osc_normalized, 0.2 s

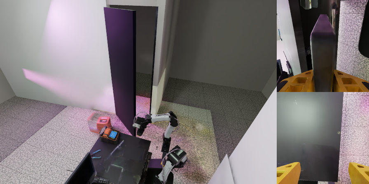R 301 -170 296, 35 3 -93, 6 -100 0, 57. L -3 10 144, 82 -3 -57, -57 1 -82, 19. Camera -4 747 1519, 26 -77 -58, -95 -32 0

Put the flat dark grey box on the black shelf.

[0.000, 0.000, 0.000, 0.000, 0.000, 0.000, -0.23, -0.002, -0.001, -0.001, 0.002, 0.003, -0.002, 1.00]
